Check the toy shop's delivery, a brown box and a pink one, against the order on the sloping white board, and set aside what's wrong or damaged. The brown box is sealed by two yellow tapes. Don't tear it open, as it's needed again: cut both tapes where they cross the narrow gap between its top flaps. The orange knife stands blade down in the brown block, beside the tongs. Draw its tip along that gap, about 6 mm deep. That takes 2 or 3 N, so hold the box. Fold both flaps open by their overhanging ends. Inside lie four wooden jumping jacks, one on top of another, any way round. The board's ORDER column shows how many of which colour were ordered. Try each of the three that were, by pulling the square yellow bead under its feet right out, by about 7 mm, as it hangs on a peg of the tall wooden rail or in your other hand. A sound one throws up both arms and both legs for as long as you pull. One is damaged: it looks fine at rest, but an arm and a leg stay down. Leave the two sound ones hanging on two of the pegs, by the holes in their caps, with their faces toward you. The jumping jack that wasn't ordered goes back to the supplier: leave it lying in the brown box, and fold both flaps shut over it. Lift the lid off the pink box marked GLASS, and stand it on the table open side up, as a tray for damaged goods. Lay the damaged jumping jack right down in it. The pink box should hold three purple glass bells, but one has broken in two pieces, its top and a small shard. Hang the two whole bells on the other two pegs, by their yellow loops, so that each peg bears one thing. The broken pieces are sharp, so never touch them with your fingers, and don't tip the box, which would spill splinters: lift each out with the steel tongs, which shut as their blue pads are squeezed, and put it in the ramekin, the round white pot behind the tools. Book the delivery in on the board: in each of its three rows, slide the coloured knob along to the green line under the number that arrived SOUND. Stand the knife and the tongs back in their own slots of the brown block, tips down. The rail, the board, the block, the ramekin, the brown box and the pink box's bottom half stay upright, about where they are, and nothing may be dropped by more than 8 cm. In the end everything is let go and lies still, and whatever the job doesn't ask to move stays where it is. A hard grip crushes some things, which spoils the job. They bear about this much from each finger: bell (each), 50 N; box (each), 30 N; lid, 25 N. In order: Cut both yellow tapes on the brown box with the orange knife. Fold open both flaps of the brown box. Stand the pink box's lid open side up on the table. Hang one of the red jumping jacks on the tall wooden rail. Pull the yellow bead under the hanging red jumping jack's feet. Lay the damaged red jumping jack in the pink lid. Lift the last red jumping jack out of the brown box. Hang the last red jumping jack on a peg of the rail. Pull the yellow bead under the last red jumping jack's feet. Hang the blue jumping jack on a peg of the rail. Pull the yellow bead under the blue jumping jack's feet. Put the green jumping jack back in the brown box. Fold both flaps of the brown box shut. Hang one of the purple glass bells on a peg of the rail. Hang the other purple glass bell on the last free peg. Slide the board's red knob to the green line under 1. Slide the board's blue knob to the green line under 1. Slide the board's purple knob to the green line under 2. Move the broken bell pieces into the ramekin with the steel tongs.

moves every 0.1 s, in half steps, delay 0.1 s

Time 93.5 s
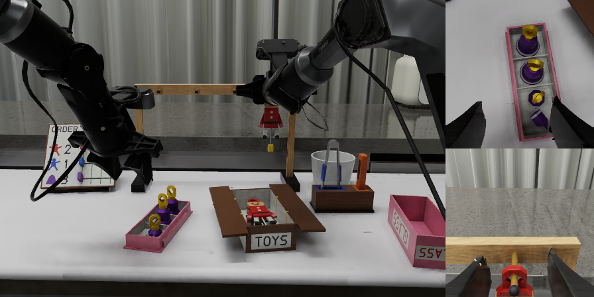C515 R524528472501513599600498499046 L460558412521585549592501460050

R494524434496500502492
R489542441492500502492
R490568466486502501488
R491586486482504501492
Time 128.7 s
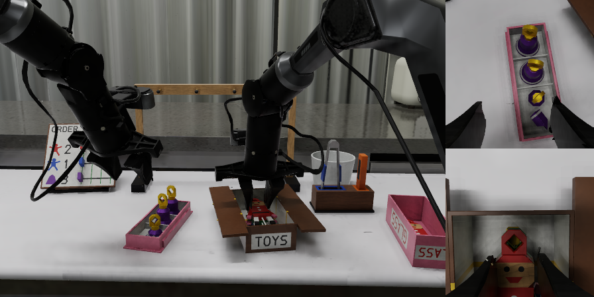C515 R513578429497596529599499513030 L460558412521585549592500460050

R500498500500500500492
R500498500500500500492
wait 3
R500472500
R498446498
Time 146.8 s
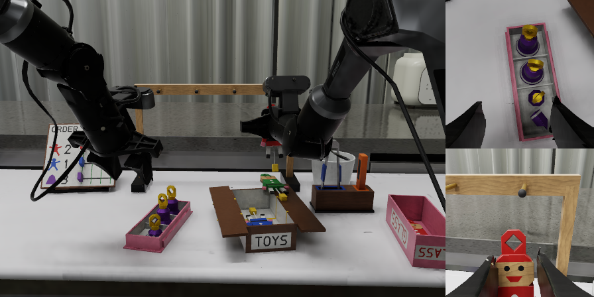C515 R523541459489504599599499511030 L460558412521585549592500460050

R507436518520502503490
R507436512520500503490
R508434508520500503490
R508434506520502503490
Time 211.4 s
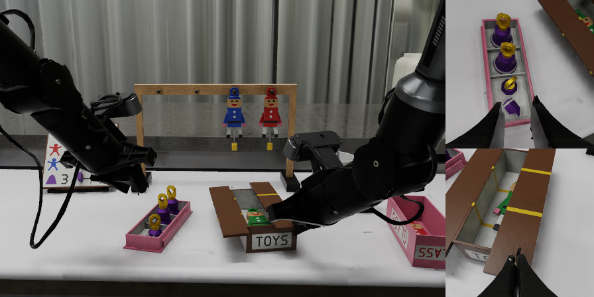C515 R524569396469559575592500538000 L465559402538575555590485458017

R495484510 L578498468517496481490
R513462515510508503540 L576502468517496487493
R529438520516514505540 L574506468516494491500
R541422526520516505538 L574508468516496493500
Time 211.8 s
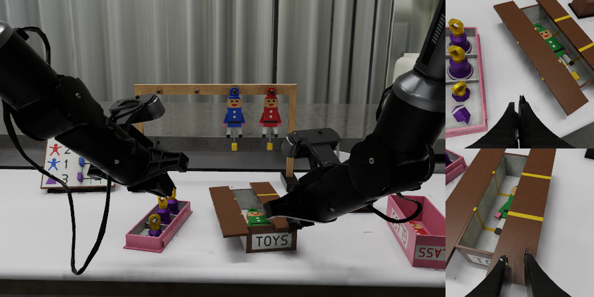C515 R524565398471556578593499536031 L480558395546564562588479457000

R554434539516522503519 L574514470518492497500
R561450551510524501506 L577518472518490499500
R561456561510524501500 L577518474520490503500
R562462569508524502500 L565530480518486507500
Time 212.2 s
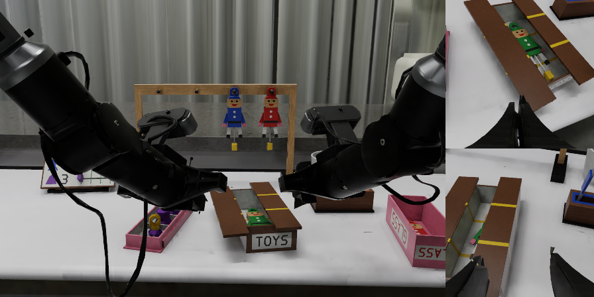C515 R532558402479551583597499525050 L490561389544559567589480459000

R560470573506524502500 L555540485519482513500
R560480575502522500500 L547546489519480515500
R558490577500522500500 L534548494519478515500
R554494577500520500500 L522546499517478515500
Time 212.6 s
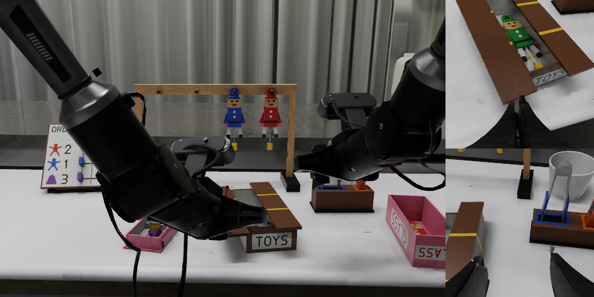C515 R541555413489549587599499513050 L499569386533556576594489467000

R548496573500516500500 L516540503517480515500
R535494554502512500500 L510524503515488511500
R525498547500508500500 L508514504510494507500
R516500543 L508508504508500504500
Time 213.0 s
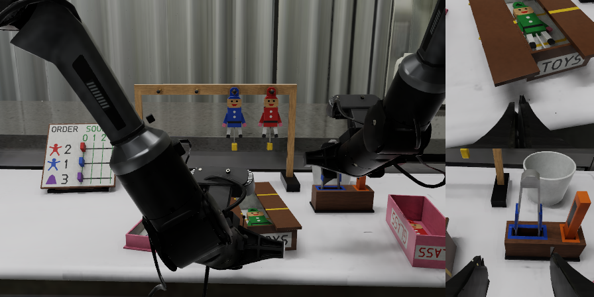C515 R548558423497550586600499504050 L500577386520554582597498478000

R514500543500504500500 L508508504508502502500
R512496537 L508506504508502500500
R510492532502504500500 L510502503508502500500
R508488528 L512496503510504499500
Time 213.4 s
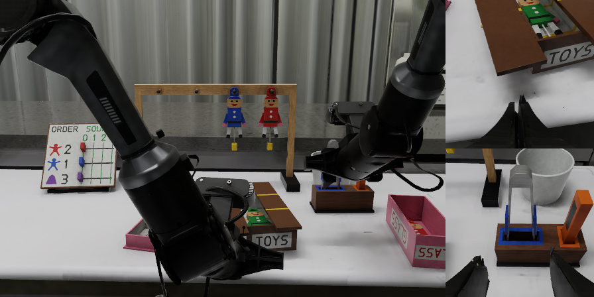C515 R550562428498553585600499502050 L500580386517554582598499480000

R507486526 L512494503510504499500
R507484526502502500500 L512494503510504497500
R507482526 L512494503508504498500
R507482524 L512494501508506500500
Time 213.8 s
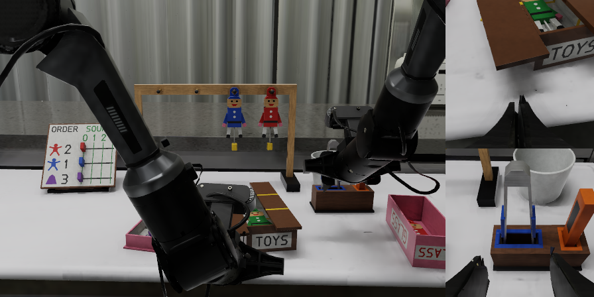C515 R550564430499554584600499501050 L500582386516554583598500481000

R507480518 L512490501508506500500
R507476514 L512488501508506500500
R507472512 L512486501508506498500
R505470512506502500500 L512486501508506498500
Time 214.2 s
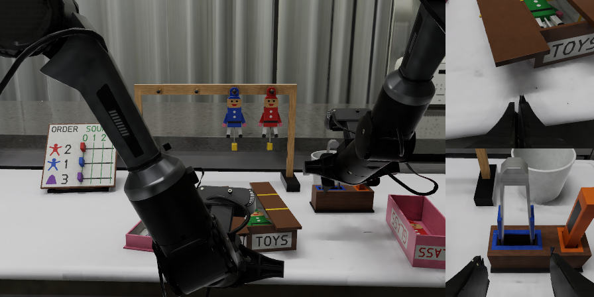C515 R551565431500554584600499501050 L500583386516554583598500481000

R505472512506502500500 L512486503508506500500
R503470512 L508488502506504500500
R503474510 L506492502
R502480506 L504496502
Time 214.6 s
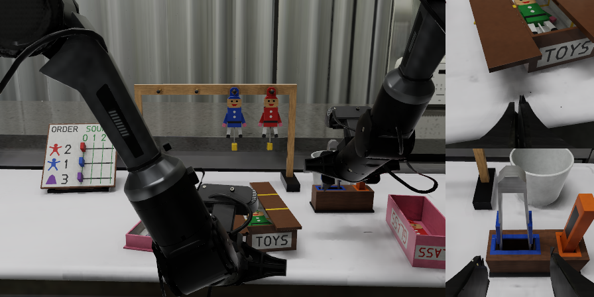C515 R551564433500554584600499501050 L501581386519552584598500478000

R502486502 L502496502
R502490502
R500496500
hold
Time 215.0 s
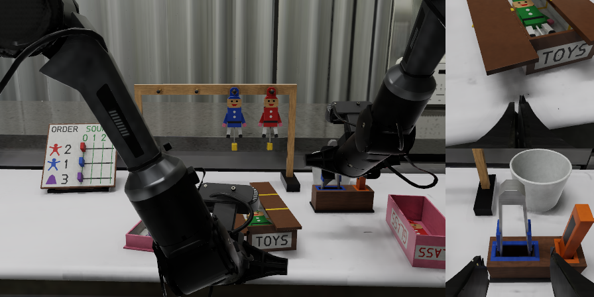C515 R551562433500553585600499501050 L502581386519551584598500478000

hold
hold
L495500524
L491500547500498500500
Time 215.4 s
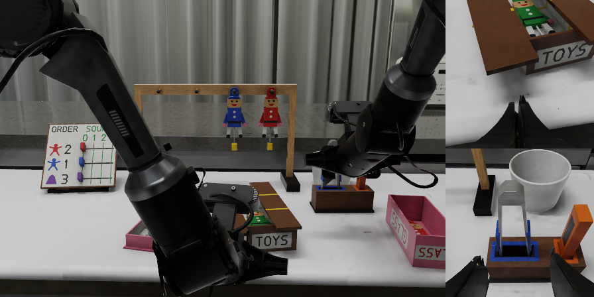C515 R551562433500553585600499500050 L502581387519551584598500478000

L489490555
L491484553
L496472528
L501458512
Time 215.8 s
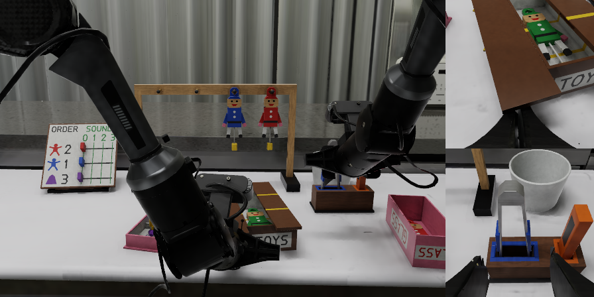C515 R551562433500553585600499500050 L499580395517551585598501480000

L506448502
L508446500
L516450499
L524452499
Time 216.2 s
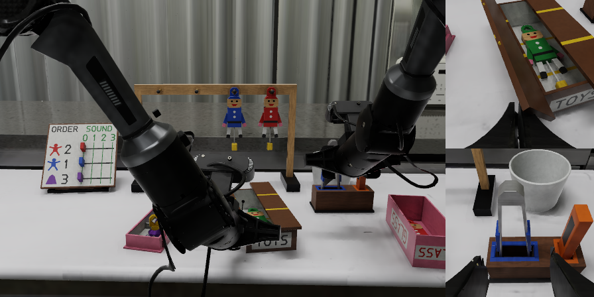C515 R551562433500553585600499500050 L500573396517550585598502479000

L534464498
L542476500
L550484499
L554490499
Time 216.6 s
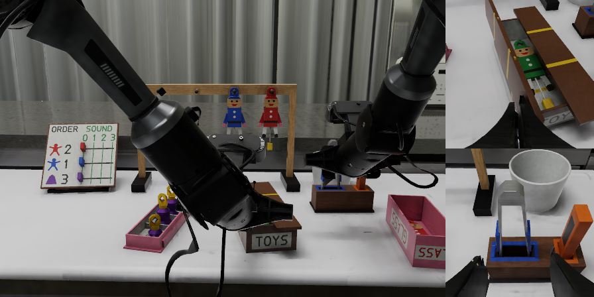C515 R551562433500553585600499500050 L505567397517550585598500481000

L538500498
L522502497
L491482490504518500534
L469460486512532499534
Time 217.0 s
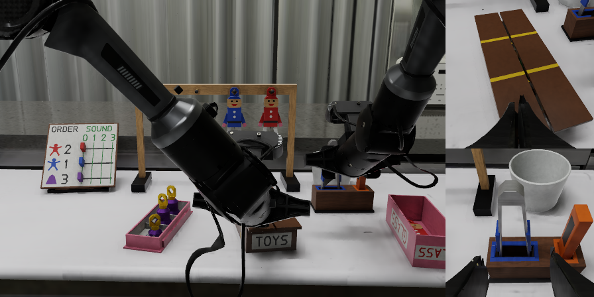C515 R551562433500553585600499500050 L509566397517550585598501480005

L450456495512540495523
L442460509508540494505
L437472520502536494500
L434488530498528494500
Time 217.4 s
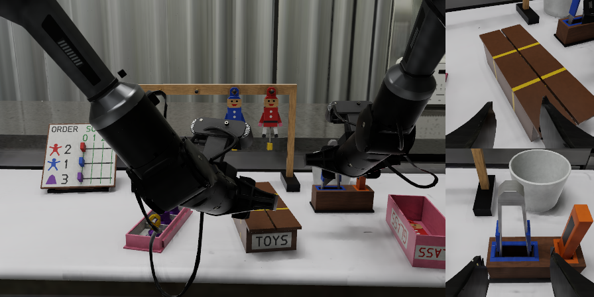C515 R551562433500553585600499500050 L500560397532545583593503462033

L434498536494522496500
L432506540492518496500
L450506529492512498500
L448506531490510499500
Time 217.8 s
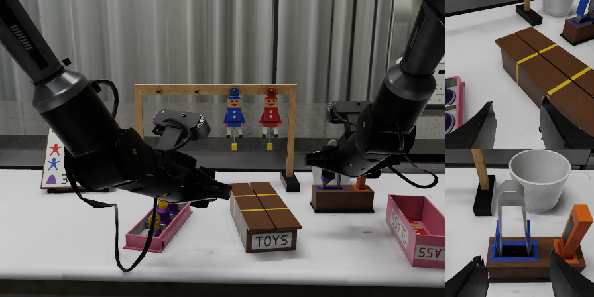C515 R551562433500553585600499500050 L489560404543546578587502451033

L442506537488508501500
L432510542486506501500
L442508533488502501500
L450508529490500501500
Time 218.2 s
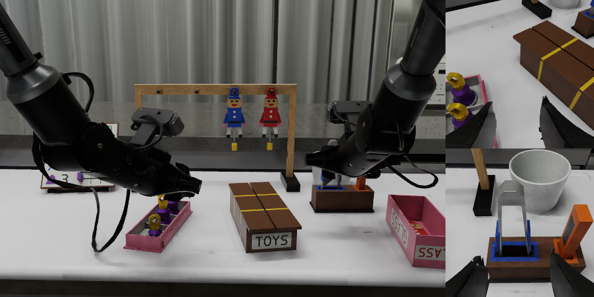C515 R551562433500553585600499500050 L479561411547551572584500446033

L455506526492500502500
L457504524492498502500
L461502522492496502500
L469498522494496500500
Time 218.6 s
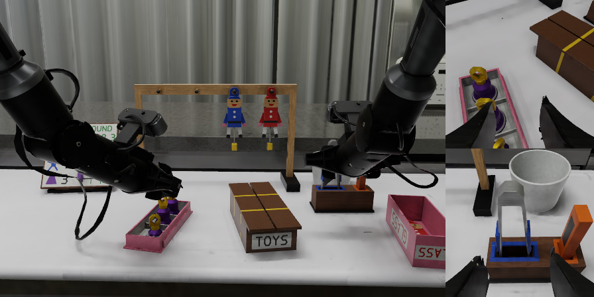C515 R551562433500552585600499500050 L473563413547554570583501444033

L475496521494496498500
L479494519496494498500
L479496517496494498500
L477496517496492498500
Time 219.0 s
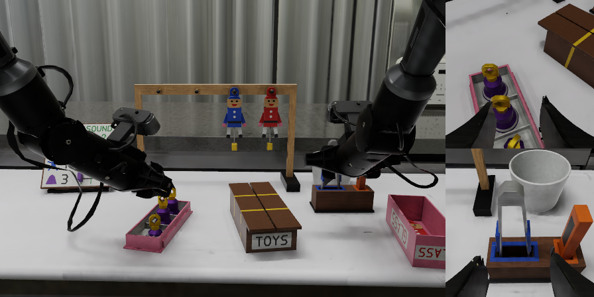C515 R551562433500552585600499500050 L470563415547556568581502442033

L477496519496492496500
L481496517496492496500
L487494513496492496500
L491496511496492496500
